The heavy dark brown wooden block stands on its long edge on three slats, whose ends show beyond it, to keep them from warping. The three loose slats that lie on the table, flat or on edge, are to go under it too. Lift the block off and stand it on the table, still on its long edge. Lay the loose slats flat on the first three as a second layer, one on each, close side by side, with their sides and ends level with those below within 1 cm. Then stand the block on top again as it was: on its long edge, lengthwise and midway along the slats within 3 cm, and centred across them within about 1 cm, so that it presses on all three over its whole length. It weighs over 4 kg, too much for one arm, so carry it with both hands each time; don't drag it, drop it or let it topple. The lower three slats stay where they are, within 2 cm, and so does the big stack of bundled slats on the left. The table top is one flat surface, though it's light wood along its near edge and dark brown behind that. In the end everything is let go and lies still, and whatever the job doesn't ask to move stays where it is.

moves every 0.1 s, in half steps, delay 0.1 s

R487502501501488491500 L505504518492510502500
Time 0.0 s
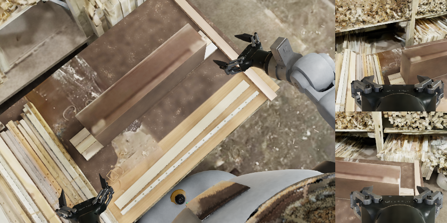C575 R543755367438560551566504575102e636686257 L443748271466560572591501542102e496671135

R476504503502476482500 L510506535483520503500
R470500509503470478500 L509498552484524506500
R471504507501468477500 L511500555482526505500
R468502508503468478500 L514502555481528504500e405546543
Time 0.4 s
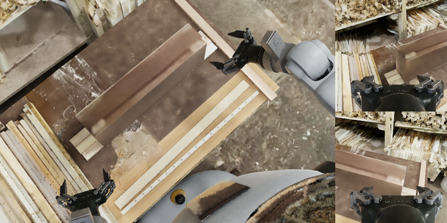C575 R539756367438566543555497583102e638685266 L444750276473567569595506531102e489676138

R470504509503470478500 L511500555482528505500e399544551
R470504506503470478500e501474597 L512502554482526505500
R470504509503470478500e497472599 L512506551480526506500
R473504508501468477500 L506516542473530511500e198408649
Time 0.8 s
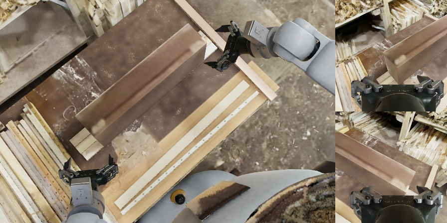C575 R533757368442576529531488594102e639680286 L449750290486576564599510510102e457681151

R472502510501468477500 L501516542473532511500e272406671
R472502513503470478500 L496514543475530512500e336408672
R471502512503470478500 L496512546476530511500e379408672
R470504509503470478500 L499510549476530511500e408404676
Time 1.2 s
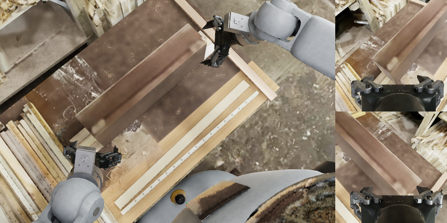C575 R528758369449584518509485598102e635677302 L452752298493584554599514491102e416667177

R471502512503470478500 L492510552476528511500e433398678
R469502511503470478500 L495510554476530511500e457396678
R465502510502470479500 L493508555479528510500
R466502509502470479500 L493510551480526508500
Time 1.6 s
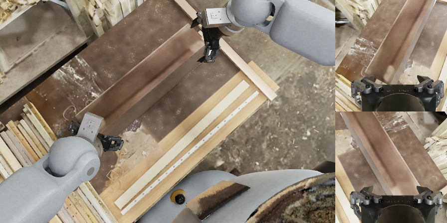C575 R524759370461592509484484597102e626675316 L455754308500591540594515468102e402648212

R467502510503470478500 L496510550480526508500e521408646
R466502509503470478500 L495508552479526510500e538408645
R466502509502472479500 L492506552480524508500
R478502507500484488500 L488506533488512507500
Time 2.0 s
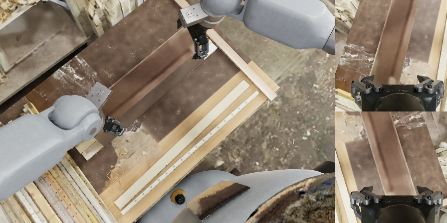C575 R517759372477597502458488590102e612674328 L458756319503597524583511445102e406629244

R481502507502486489500 L487506530491510506500e540458567
R488504504502482487500 L501508524487516506500e549452578
R476500501500482488500 L495498540489516505500
R487500506501490491500 L490502527493508503500
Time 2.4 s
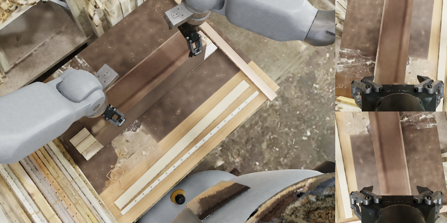C575 R514759372484599501448491585102e603673333 L459757324502599516577508437102e414622258

R488502504500490493500 L491504518495506504500e537470541
R491502503500490493500 L497502515495508504500e545462549
R489500502500490493500e476478522 L497498519495508504500
R491500503500490493500e476472525 L493502517493506503500
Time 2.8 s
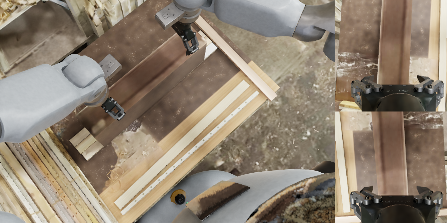C575 R511760373490600500440494580102e597671336 L459758328502599510572506431102e423616268

R493500507503490492500 L496502517493506503500e541482536
R489502505502492494500 L498502518495506504500e543480536
R493502500501496496500 L495498516
Re493490507 L493500507
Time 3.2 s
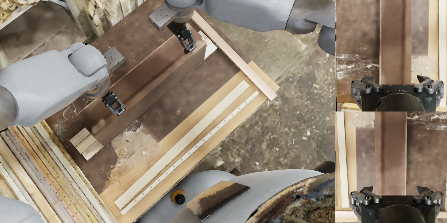C575 R510760374495600500435496576102e593668339 L460759331501600506569504428102e429614274

Re498490506 L496500502
R502498504
R502498504
hold
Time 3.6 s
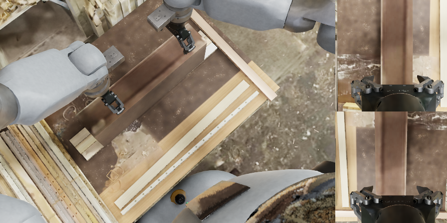C575 R510760373496600500434497575102e592667340 L459759332500600506569504428102e430613274

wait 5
R501522498 L500518500
R501542498500498500500 L500538500
R503554492 L499550497
R500554493 L497548498
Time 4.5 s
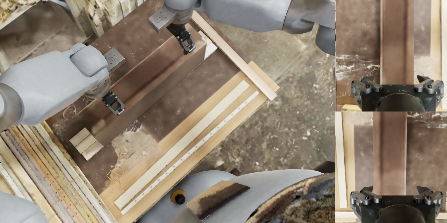C575 R510764374495600501435496576102e591668339 L459763332500600506569504428102e431617275

R501550496e487506498 L497544501
R501548496e487506498 L497544501
R501544498 L499542502
R498544496 L497542501
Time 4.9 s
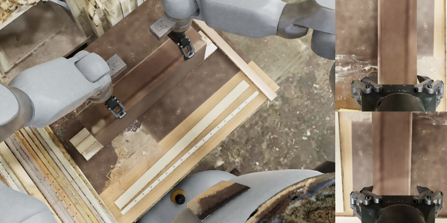C575 R510774374495600501434496575102e589670338 L459772332500600506569504428102e432624276

R500530493 L498526499
R501526496 L498522499
R497528498 L499524502
R499530494 L501528496
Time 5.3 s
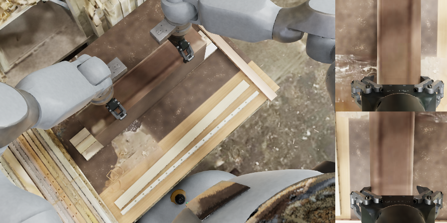C575 R510779374495600501434497575102e587672337 L459777332500600506569505428102e434628277

R499520494 L499518497
R498516496 L500512500
R496516495 L500514500
R497518493 L502516497e494520494
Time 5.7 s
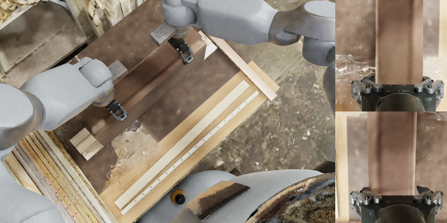C575 R510783374495600501435497576102e585674337 L459780332500600506569505428102e435631277

R499518494 L501516496e494520494
R498518496 L501516498
R499514494 L500512500
R499508494497498501460 L502506501501500498460
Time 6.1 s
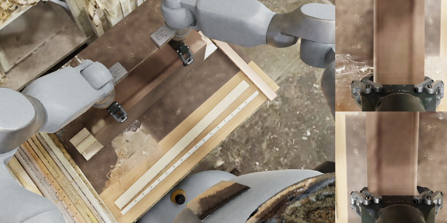C575 R510786374496600500435497576102e584675336 L459784332500600506569505428102e434635277

R498504496499498502460 L501502498501500498460
R497502498500500500460 L499502497498500499460
R495502497500500500460 L499502497500500500460
R495502497500500500460 L499502497500498500460
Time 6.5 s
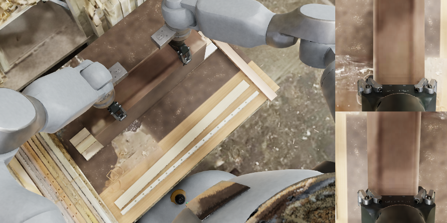C575 R511787374496600500434497575083e584675336 L459784332501600506569504427085e434635277

R495502497500500500460 L499502497500498500460
R495502497
R495502497
R495502497
R495502497
R495502497
R495500497
R495502497
R495502497
R496498502 L498498503
R497494508 L496494507500500500490
R496492509 L494492508
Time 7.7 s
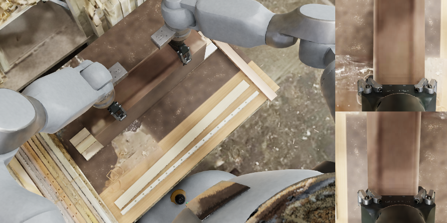C575 R511787374496600500434497575083e584675336 L459784332501600507569504428085e434635277

R495490511502500501490 L495490511502500501490
R493488514 L493488514
R493484517503500502490 L492486516
R493482517 L492482516
R493478517 L492480516
R493474517 L492476516
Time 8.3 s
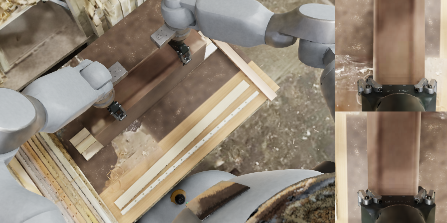C575 R511787374496600499434498575083e584675336 L459784332501600506569504428085e434635277

R492470519 L491472518
R490466519 L490468519
R488462521 L488466521
R490458522 L488464521e486476493
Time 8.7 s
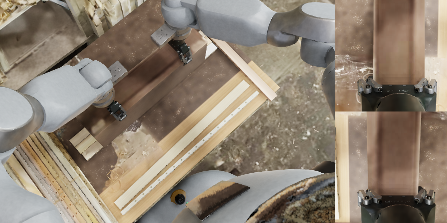C575 R511785373496600499434498575083e584674336 L460782331501600505569503428085e434633277

R490456522 L488462521e486476493
R490456519 L490460519506500502490
R491456518 L491460518505500503490
R496460514 L494464513
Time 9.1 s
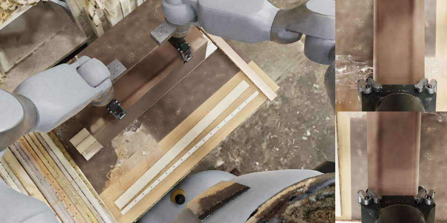C575 R511780373496600499434498575083e586673337 L460777331501600506569503428085e432630275

R501464510 L499468509
R503470502 L502474504
R506474499 L504480498
R510480492 L508484491e499476502
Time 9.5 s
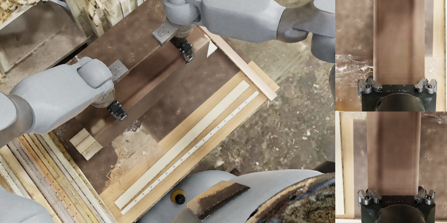C575 R512777372496600500434498575083e590671337 L461775329501600506569504428085e430627275

R510482488 L509484489e501476503
R510482488 L510484488
R512482489 L510486488
R513484487 L510486488
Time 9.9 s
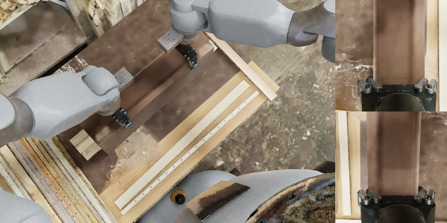C575 R516777366496600499434498575083e595671336 L465774324501600506569504428085e430626274

R513484487 L512486486
R514484486 L513486484
R514484486 L513488484e502480504
R514484486 L514488486e506478506
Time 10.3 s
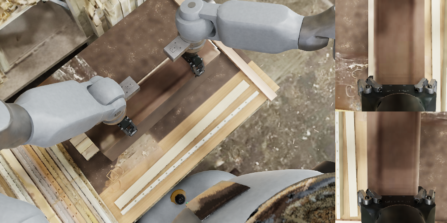C575 R519777361496600499434498575083e600671335 L468774319501600507569504428085e428626273

R513486487 L512488486
R510488488 L510490488
R512492489 L510494488
R511498491 L511500491
